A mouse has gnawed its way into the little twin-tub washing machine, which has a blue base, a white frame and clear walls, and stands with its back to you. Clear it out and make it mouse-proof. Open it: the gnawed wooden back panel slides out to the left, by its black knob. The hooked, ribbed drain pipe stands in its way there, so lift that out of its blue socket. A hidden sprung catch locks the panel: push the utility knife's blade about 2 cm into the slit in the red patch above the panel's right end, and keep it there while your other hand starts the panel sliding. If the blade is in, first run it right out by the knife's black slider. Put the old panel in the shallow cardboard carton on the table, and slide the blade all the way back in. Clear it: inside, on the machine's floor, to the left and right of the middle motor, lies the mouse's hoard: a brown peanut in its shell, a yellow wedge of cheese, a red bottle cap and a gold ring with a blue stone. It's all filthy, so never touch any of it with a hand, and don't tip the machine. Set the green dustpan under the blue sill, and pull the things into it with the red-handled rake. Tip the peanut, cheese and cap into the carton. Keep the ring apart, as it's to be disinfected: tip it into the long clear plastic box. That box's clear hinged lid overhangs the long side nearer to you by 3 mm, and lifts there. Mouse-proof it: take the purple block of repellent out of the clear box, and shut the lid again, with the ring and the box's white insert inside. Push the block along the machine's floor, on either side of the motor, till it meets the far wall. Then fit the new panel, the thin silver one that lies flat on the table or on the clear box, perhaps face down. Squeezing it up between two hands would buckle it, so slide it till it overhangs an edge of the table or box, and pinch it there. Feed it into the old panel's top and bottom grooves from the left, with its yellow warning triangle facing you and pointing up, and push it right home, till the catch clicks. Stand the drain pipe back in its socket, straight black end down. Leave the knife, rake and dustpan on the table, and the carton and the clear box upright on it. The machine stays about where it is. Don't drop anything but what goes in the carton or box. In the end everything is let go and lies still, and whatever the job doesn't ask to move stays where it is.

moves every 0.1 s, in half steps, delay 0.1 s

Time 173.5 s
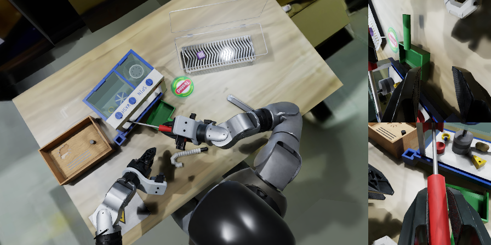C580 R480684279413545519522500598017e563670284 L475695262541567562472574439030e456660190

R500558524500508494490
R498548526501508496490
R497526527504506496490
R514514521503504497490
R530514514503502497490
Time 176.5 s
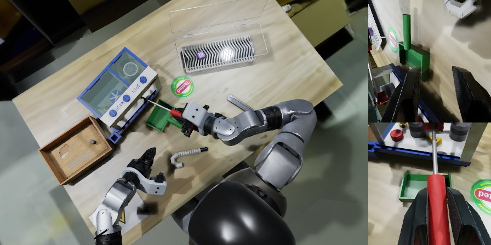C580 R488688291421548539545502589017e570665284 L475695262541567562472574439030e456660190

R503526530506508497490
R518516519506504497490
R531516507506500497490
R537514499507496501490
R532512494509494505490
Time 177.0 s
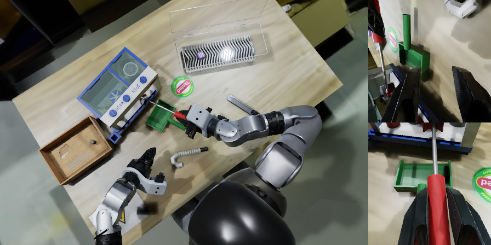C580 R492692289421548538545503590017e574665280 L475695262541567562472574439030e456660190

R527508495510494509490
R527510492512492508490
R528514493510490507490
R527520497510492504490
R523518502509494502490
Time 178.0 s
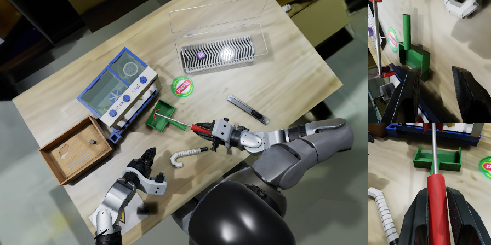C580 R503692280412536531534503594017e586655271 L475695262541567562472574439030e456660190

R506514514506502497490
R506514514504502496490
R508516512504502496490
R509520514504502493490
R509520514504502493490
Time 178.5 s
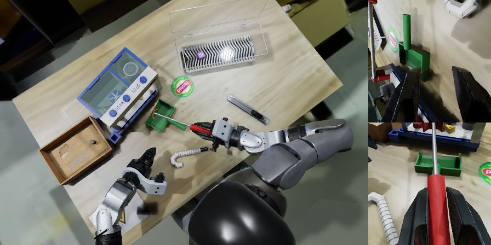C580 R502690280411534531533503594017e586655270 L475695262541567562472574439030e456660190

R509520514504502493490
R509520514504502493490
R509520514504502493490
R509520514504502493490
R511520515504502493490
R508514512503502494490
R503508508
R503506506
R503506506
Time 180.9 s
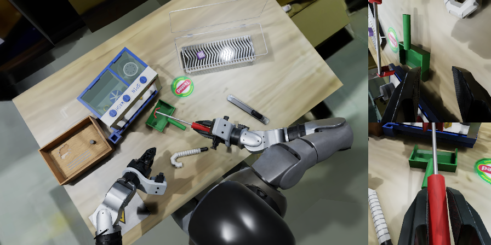C580 R503692282412536532533499594017e585655272 L475695262541567562472574439030e456660190

R504504498496502499490e478480545
R508508497496504499490e488488522
R507506495496504499490
R504504498
hold
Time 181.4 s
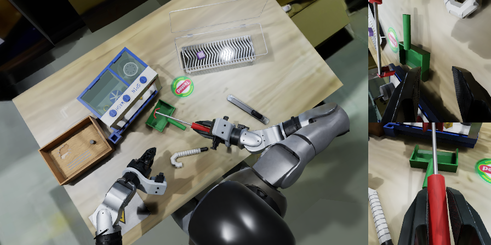C580 R503693282412536531534499594017e582652279 L475695262541567562472574439030e456660190

hold
hold
R498500496e495498509
R497500494499498501490e482494522
R500500497e474488534
R507506498497502497490e477486528
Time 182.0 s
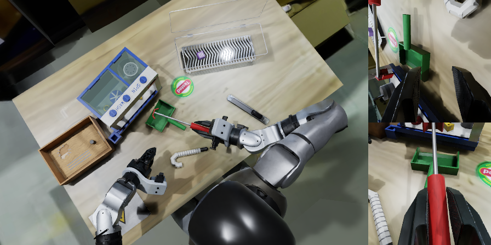C580 R502692281411534531532499595017e580651281 L475695262541567562472574439030e456660190

R510510498496504496490e488492513
R508508497
R504504498
hold
hold
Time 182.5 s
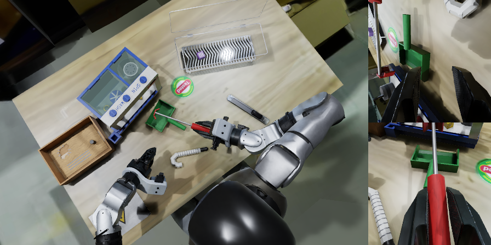C580 R503692281412536531533500594017e578650285 L475695262541567562472574439030e456660190

hold
Re497500503
R499500499e492500509
R497500497e484498515
R500502497e480496519
R507506498e481492518
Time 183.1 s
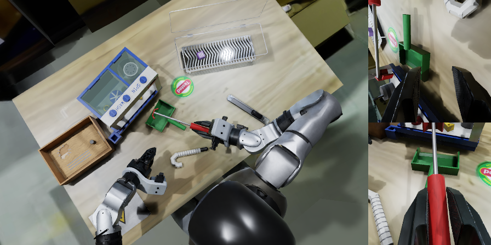C580 R502692281411535531533499594017e576650286 L475695262541567562472574439030e456660190

R511508500e488494510
R510508498e496496504
R506506500
hold
hold
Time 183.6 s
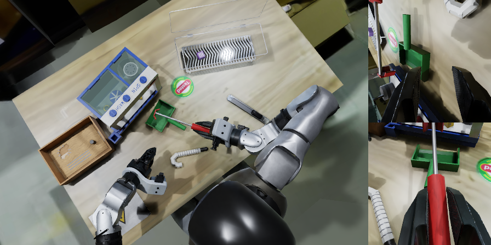C580 R503693281412536531533500594017e573649289 L475695262541567562472574439030e456660190

hold
hold
R500500500e496500504
Re488498510
Re484496512
R504504498e490498507
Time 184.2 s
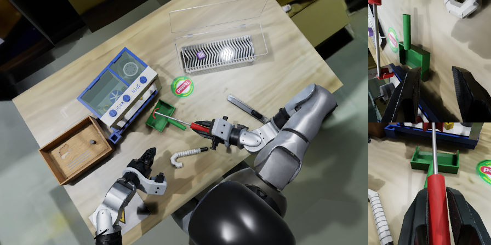C580 R503692281412535531533500594017e572649289 L475695262541567562472574439030e456660190

R507506495
R503502497
hold
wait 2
R500500500 L491492495505492486500
R500500503501498501490 L483484489512484473500
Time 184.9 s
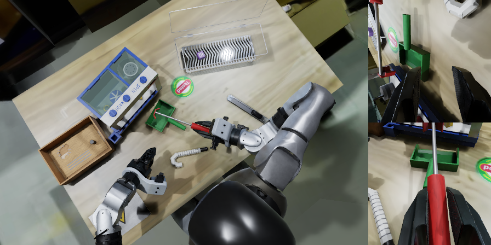C580 R503693281412536531534500594017e571648290 L475695262541566563473574439030e457660189

R502500504 L475478488515478463500
R500498506502498504490 L474472490515478463500
R500498506 L474470490517478461500
R500500506 L473470488517476461500
R500500503 L471472490517476461500
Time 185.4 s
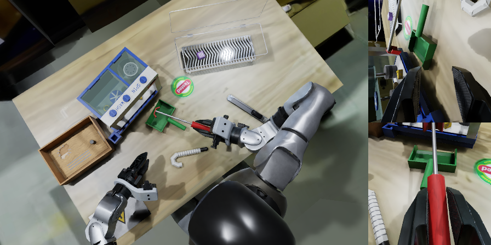C580 R503693282412535531533500594017e571648290 L470692259545549575503583444030e459660184

R500500506 L470470488517476461500
R500500506500498503490 L471472490515476463500
R500500508 L471472490514474461500
R500500508 L471474493514474461500
R500500508501500501490 L470476494513472463500
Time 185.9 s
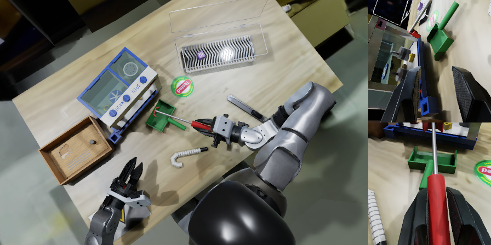C580 R503693283411534530532500595017e571648290 L465687257541528587536582456030e461661180

R500500508 L472478495511470464500
R502500510503500503490 L473478497511470464500
R500500511 L475480501510470466500e520512481
R500500511 L475480504508470464500e520512481
R500500508500500503490 L475482507507468466500
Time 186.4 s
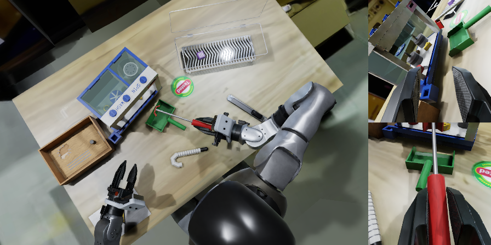C580 R504693284410532529531500595017e571648290 L459684255526512596565571473030e464662176

R500500508 L478482509506468467500
R499500510 L479486511506466467500
R500500508500500503490 L481488512503466467500
R499500510 L482490513501466466500
R499500510 L484492515500468467500
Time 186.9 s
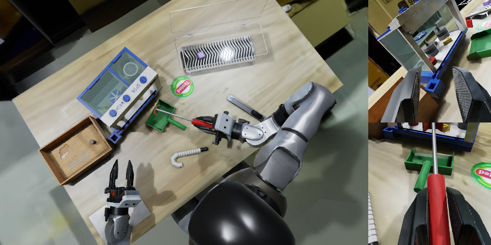C580 R504693285409531528530500595017e571648290 L455681258503504600585553495030e468663173

R499500510500502503490 L484494515500468467500
R499498510 L486496515497466468500
R499498510 L488498516497466468500
R500500508500500503490 L492500517497466468500
R499500510 L492502520499466469500
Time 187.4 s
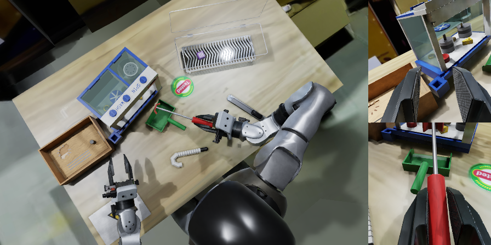C580 R504693286409530528530500595017e571648290 L451679261478507597593532519030e469664173

R499500510 L497504521497466470500
R500500508500500503490 L501510525496464472500
R499500510 L505516527493464472500e515552546
R499500510 L511520529492464473500e518558560
R498500509500502503490 L511522529489462476500
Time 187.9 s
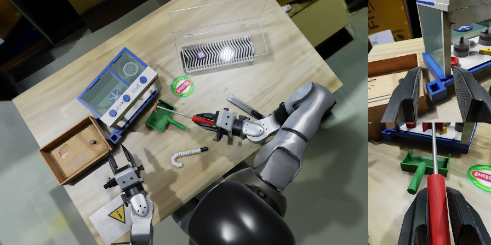C580 R504693287408529528529500596017e571648290 L449680267454515587589511545030e470672180

R498500509 L510520528489464482500
R498498509502500504490 L515526525488470484500
R499498507 L511524518490476488500
R499498507 L509518511493486493500
R497500506 L507514510494488495500
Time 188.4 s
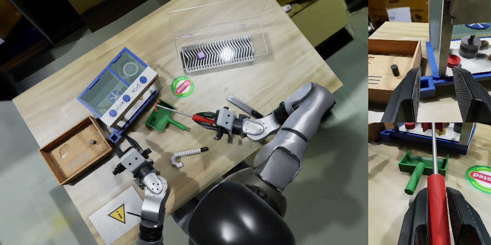C580 R504694288408527527528500596017e571648290 L450683273436526573576502565030e474681195

R497500506 L509510511495490493500
R499500507 L512508514497490494500
R499498507 L510508509497490494500
R499498507 L510506512497492494500
R499498507 L510506512497492494500
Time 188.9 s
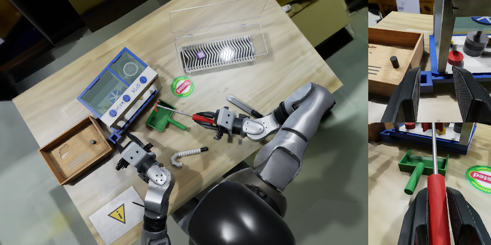C580 R504694288408527527528500596017e571648290 L451685275431532565569500573030e477683201

R499498507 L510506512498492496500
R499500507 L509502508
R499500507 L507500504
R499498507 L507496504
R497498506 L509494505
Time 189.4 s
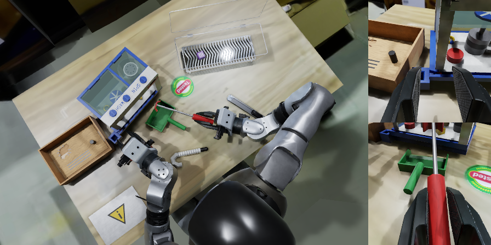C580 R504694288408527527528500596017e571648290 L451687276429535561565499576030e478684204

R497498506 L509494505
R499498504 L509494505
R499498504 L509494505
R499498504 L509494505
R497498506 L507496504
R497498506 L506496503
R499498504 L503496503
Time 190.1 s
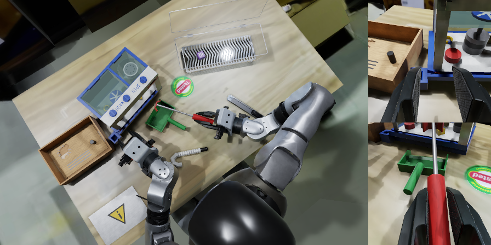C580 R504694289408527527528500596017e571648290 L452687276429535561565500576030e478684205

L501496501
R499498504
hold
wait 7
L491504513
L481506523
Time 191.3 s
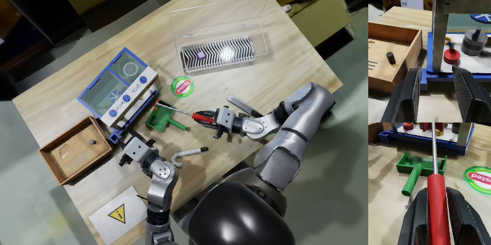C580 R504694289408527528529500596017e571648290 L452686277429534562566500576030e478684205

L476510526
L475510521497500500500
L482508513
L485506511
L486508509
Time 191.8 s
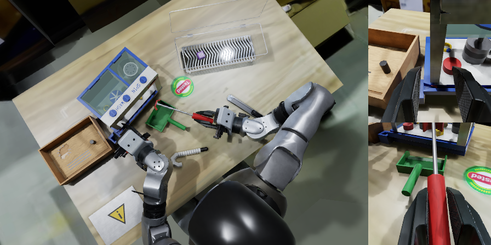C580 R504694289408527528529500596017e571648290 L448687281429534562566501575030e477682208

L488506510
L488506508
L490504507
L489504506
L488502508
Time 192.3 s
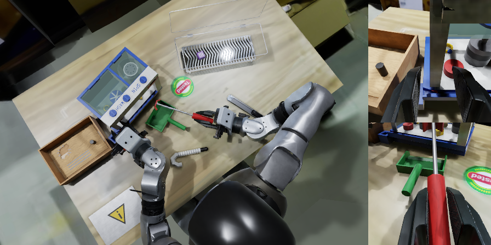C580 R504694289408527528529500596017e571648290 L446689283429535562566501575030e476682209

L490502505
L494500503
hold
hold
L496500502
hold
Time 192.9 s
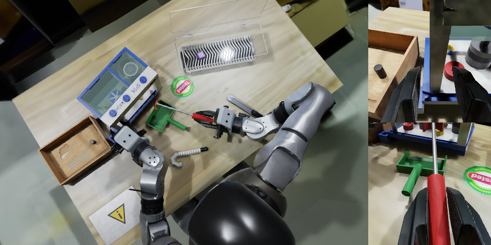C580 R504694289408527528529500596017e571648290 L445689284429535562566501575030e476682210

hold
hold
hold
L499498499501500501469
L499498499500500500469
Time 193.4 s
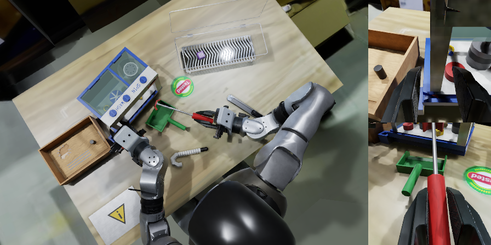C580 R504694289408527528529500596017e571648290 L445689284429534561566501575024e476682210

L500500500500500500483
L501500501500502500488
L501500501500502500488
L501500501500502500487
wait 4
L513500498501498499490
L522500496501494499490
L531502496500490500490
L535502497500492500490
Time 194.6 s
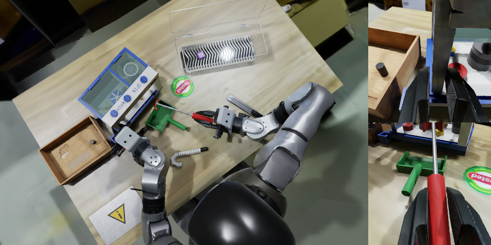C580 R504694289408527528529500596017e571648290 L446689283427534559563500578013e477682211

L537502496500492500490
L538502497499494499490
L538502497499494499490
L538502497499494499490
L530502500
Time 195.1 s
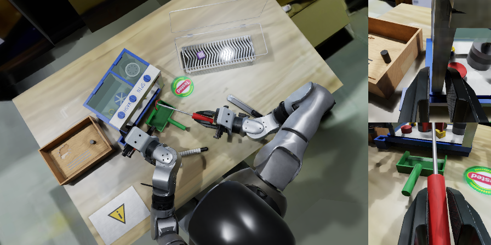C580 R504694289408527528529500596017e571648290 L451689281422534552555500583013e482684213

L530502500500498500490
L531502502500498500490
L531500502
L526500505
L523502505500502500490e528506505
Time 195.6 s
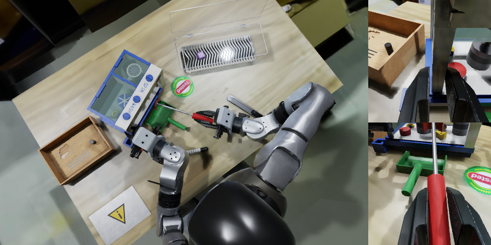C580 R504694289408527528529500596017e571648290 L454689280419534548551500586013e486684214

L526500505500500500490e533506506
Re500502500 L520500505e517502505
L520500505
Re500502500 L519500506e500498503
L523502505499502499490
